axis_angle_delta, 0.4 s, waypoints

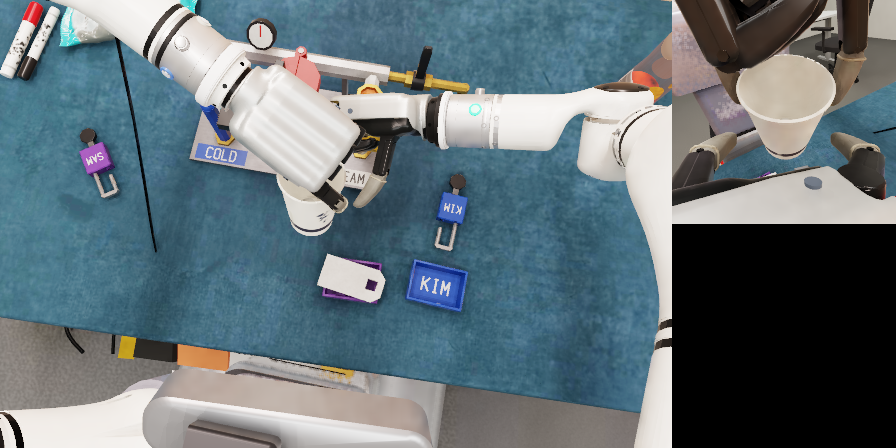R 303 -13 212, -88 41 -24, 45 88 -15, 82, tips -3 49 127, -2 148 134, -9 86 77, -27 85 72, -46 91 69. L 284 4 245, -10 -12 -99, -46 -87 15, 69, tips -2 54 136, -1 141 144, 10 86 85, 28 87 81, 46 93 78. Camera 127 -52 755, 22 4 -97, 15 -99 -1

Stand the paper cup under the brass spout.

right position: -2.7 1.4 -0.5; rotation: 0.11 -0.62 0.78 0.8; gripper: 7.9; thumb: 0.0 0.1 0.0; index: 0.0 -0.1 0.0
left position: 0.0 0.0 0.0; rotation: 0.85 -0.46 0.25 0.1; gripper: 2.3; thumb: 0.0 0.0 0.0; index: 0.0 0.0 0.0
